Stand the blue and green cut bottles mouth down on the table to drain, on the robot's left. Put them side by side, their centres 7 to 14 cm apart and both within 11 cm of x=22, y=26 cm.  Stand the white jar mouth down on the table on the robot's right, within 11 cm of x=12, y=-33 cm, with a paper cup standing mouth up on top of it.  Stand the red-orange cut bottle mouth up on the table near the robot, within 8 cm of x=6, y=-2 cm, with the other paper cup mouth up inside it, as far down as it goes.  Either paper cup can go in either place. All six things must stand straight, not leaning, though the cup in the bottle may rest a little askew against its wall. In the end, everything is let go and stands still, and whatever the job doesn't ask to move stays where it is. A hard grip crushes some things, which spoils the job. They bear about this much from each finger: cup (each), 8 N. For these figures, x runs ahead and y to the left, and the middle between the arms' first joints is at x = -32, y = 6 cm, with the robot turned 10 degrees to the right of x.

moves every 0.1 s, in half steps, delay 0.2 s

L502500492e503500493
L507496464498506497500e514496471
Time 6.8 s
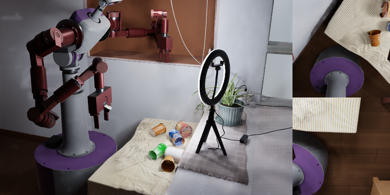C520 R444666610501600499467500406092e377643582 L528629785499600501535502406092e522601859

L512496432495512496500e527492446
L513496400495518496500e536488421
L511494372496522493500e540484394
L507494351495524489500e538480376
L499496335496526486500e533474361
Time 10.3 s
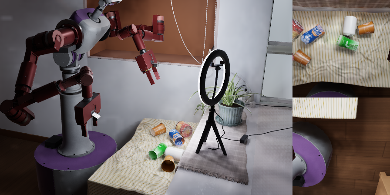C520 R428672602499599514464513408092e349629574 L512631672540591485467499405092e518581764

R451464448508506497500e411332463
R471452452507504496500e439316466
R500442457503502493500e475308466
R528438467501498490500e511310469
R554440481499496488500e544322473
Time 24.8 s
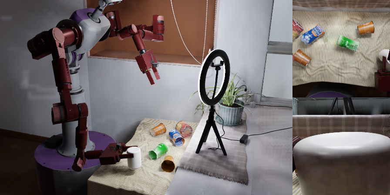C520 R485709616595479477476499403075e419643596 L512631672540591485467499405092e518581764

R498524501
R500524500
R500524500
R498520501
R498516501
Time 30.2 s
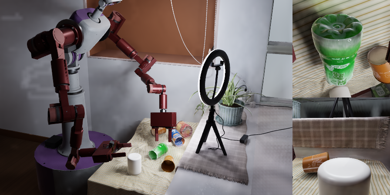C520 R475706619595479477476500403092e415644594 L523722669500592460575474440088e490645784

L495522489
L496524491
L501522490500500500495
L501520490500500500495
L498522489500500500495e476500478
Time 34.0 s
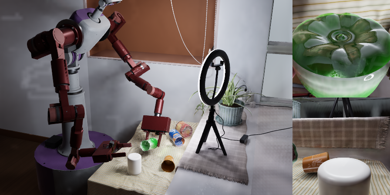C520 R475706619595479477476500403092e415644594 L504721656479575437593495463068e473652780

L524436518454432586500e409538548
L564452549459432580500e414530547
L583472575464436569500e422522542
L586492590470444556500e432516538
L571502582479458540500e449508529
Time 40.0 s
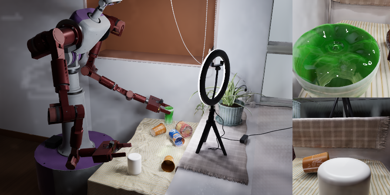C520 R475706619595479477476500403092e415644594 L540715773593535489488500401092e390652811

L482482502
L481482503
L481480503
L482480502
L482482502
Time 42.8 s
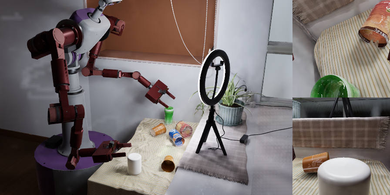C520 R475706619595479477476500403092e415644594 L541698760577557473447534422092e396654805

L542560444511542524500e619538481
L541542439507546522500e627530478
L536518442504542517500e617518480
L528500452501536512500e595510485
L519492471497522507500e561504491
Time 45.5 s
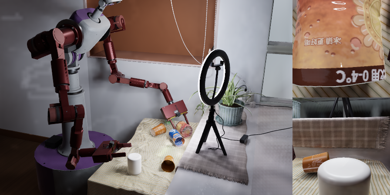C520 R475706619595479477476500403092e415644594 L558730733539577449410522463092e441664801

L507512496498500501495
L503506498500500500495
L502500499500500500495
hold
hold
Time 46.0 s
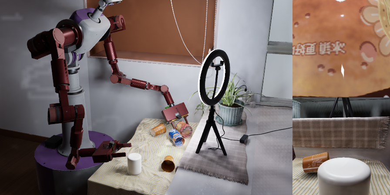C520 R475706619595479477476500403092e415644594 L559733731539577449410521463085e444664800

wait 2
L500500500500500500495
L500500500500500500495
L500490500500500500495
L500478500500500500509
L500474500
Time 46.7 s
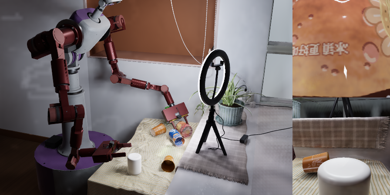C520 R475706619595479477476500403092e415644594 L559733731539577449410521463084e444664800

L500476500
L500476500
L498476501
L498476501
L499474498
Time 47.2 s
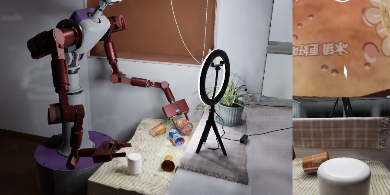C520 R475706619595479477476500403092e415644594 L560726732539577449410522463084e444664800

L500474500e502502511
L500476500e503502512
L500476500
L500474500
L500476500
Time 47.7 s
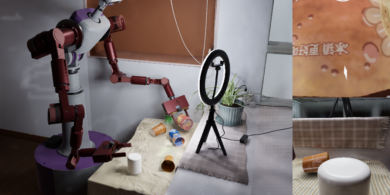C520 R475706619595479477476500403092e415644594 L560720731539577449410521463084e444664801

L500476500
L500474500
L500474500
L500476500
L500476500
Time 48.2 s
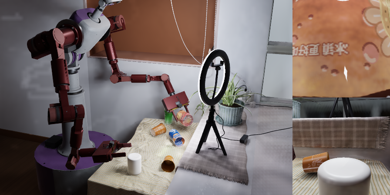C520 R475706619595479477476500403092e415644594 L559713732539577449410521463084e444664801

L500486500
hold
hold
hold
L497500495502504499500e500500500
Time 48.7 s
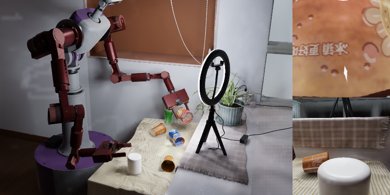C520 R475706619595479477476500403092e415644594 L560709732539577449410521463084e444664800

L487500480508512494500e500500500
L475502459515520490500e502500499
L461504442522530486500e503500498
L449504431528542481500e506502498
L441506426534548475500e509502499
L434506426538552470500e510502501
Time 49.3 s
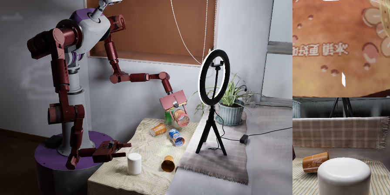C520 R475706619595479477476500403092e415644594 L553710722536580452407533485084e445664800

L426510429543558467500e512502499
L426510436546560465500e516502499
L428510442547560462500e517502501
L431512450549562458500e518502502
L433512460548562456500e519502504
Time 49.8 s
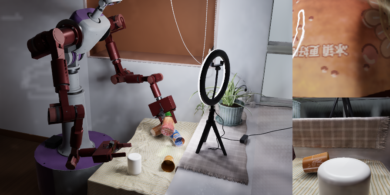C520 R475706619595479477476500403092e415644594 L533712703539585465430552549084e448665800

L439508469547558455500e519502507
L445508474545556456500e521500506
L451506480542552458500e522500504
L457504485537546458500e522500507
L463502488534542461500e521498506
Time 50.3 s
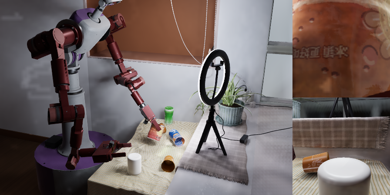C520 R475706619595479477476500403092e415644594 L516715693557578475493535593084e453665801

L468502492530536466500e517498503
L475502495524528475500e514498503
L483500497517520482500e511498502
L490500499509510489500e507500500
L496500501504504495500e502500499
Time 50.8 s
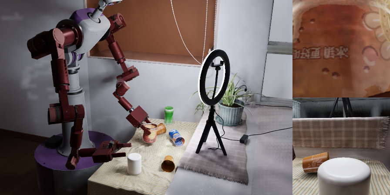C520 R475706619595479477476500403092e415644594 L507716691571565473532504595084e457665802

hold
hold
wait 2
L502510499
L502520499
L500524500e454508499
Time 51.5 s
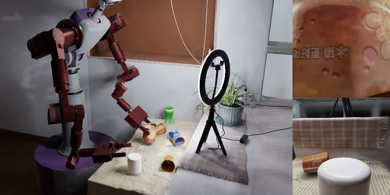C520 R475706619595479477476500403092e415644594 L507716691573564473535500594084e458665802

L499524498e440510499
L494524502
L498516501
L500510500e462502497
L500508500e449504495
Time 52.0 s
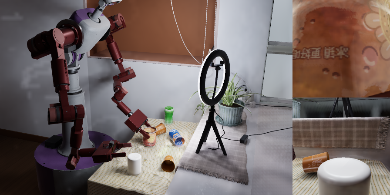C520 R475706619595479477476500403092e415644594 L507722691573564474535499594084e450666802

L497508502500498500514
L497504502500498500509
L498498501
L497496499e473500499
L492488503e463502503
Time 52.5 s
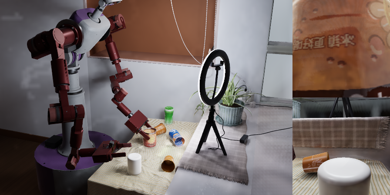C520 R475706619595479477476500403092e415644594 L507723691573563474535499594092e444666802

L484482506
L483482507
L484482508
L483480507
L483480507e474500508
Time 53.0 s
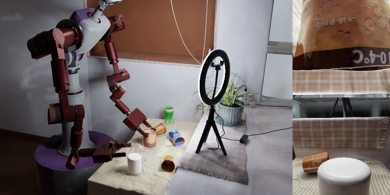C520 R475706619595479477476500403092e415644594 L504719692573563474534500594092e438666802

L484480506e471500507
L483482507
L483482507
L484482508
L491488504
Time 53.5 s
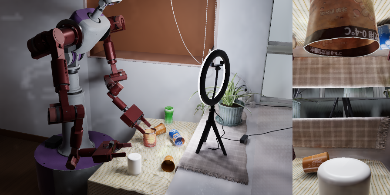C520 R475706619595479477476500403092e415644594 L500714694573563474534499594092e433666804

hold
hold
hold
L507500503497496502500e500500500
L525498505488484508500e501498490
L549496508476470518500e500496478
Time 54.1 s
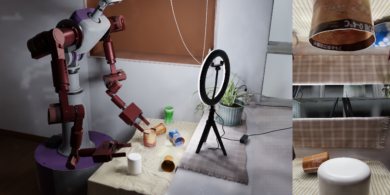C520 R475706619595479477476500403092e415644594 L498712694573563474534500594092e432666804

L565494512467456527500e502494470
L575498520459444532500e502490460
L583498524451434535500e503488457
L582502530447426540500e504486452
L577506533446422541500e506484451
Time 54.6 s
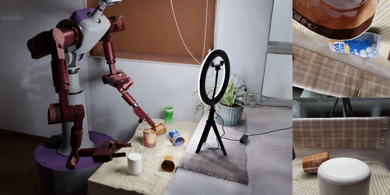C520 R475706619595479477476500403092e415644594 L514711699567572482491532594092e432665798

L568510534444420542500e506482451
L558514533444420542500e505482453
L546516530448422541500e506480455
L537516526452428539500e508482458
L530516523458436535500e508484468
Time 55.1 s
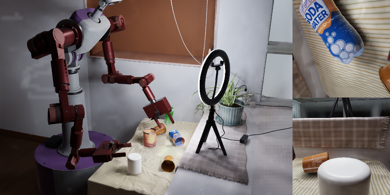C520 R475706619595479477476500403092e415644594 L532714708547587484420550533092e433661786

L518514517467446529500e508486473
L511510509477462523500e506490479
L505506504487480513500e504494488
L504502502495492503500e499498496
hold
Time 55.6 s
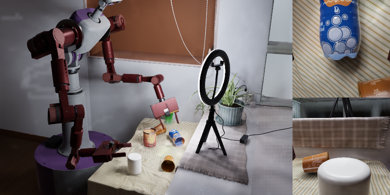C520 R475706619595479477476500403092e415644594 L538718713533591476407527476092e435657778

hold
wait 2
L503508498500500500495
L508518497500500500495
L508522497e534516533
L509520496500502500500e540520543
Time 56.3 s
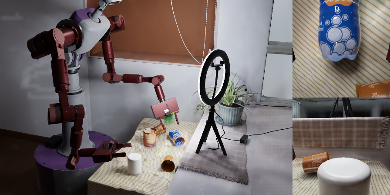C520 R475706619595479477476500403092e415644594 L538719712532591475407525474089e436657778

L513522501
L511520498
L508520497e530508523
L508520497e534512530
L510522501
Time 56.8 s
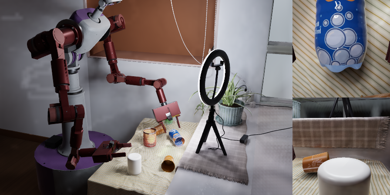C520 R475706619595479477476500403092e415644594 L540725711532591475407525474088e442659783

L509520496
L507520496500500500495
L508520497500500500495e525504517
L508522497500500500495e529504522
L509522499500502500495
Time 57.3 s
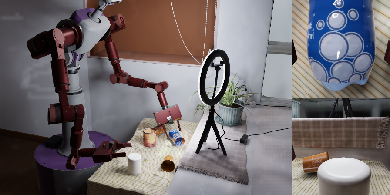C520 R475706619595479477476500403092e415644594 L542731710532591475407525474085e447661787

L506516498500500500495
L505512497500500500495
L503508498500500500495
L503502501500500500495e510502508
L500500500500500500495e508502509
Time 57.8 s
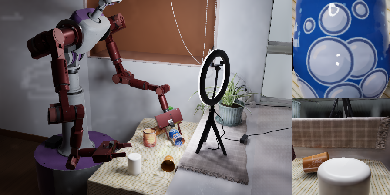C520 R475706619595479477476500403092e415644594 L544735710531592475407525474076e451661789

L501500502500500500495
L500500500500500500495
hold
hold
hold
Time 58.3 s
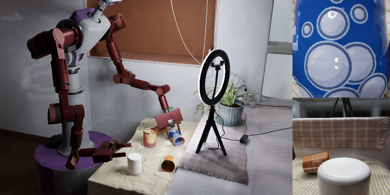C520 R475706619595479477476500403092e415644594 L544735710532591474407525474070e452661790

L500498500500500500495
L500498500500500500509
L500490500
L500478500
L500474500
L500474500e513502513
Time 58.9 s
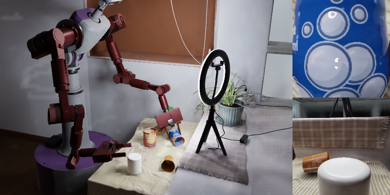C520 R475706619595479477476500403092e415644594 L544734710531592475407525474070e453661790

L500474500e514502514
L501474502
L501474502
L500476500
L500476500
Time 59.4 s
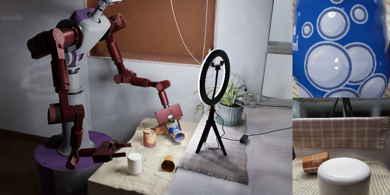C520 R475706619595479477476500403092e415644594 L544727710531592475407525475070e454662792

L500474500
L500474500e514500507
L500474500e517500511
L500474500
L500474500
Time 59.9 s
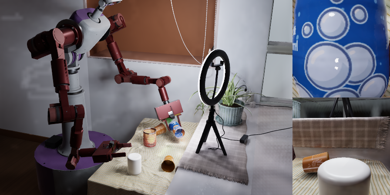C520 R475706619595479477476500403092e415644594 L544720710531592475407525475070e455661792

L500474500
L500474500
L500474500
L502474499
L502474499e516498506
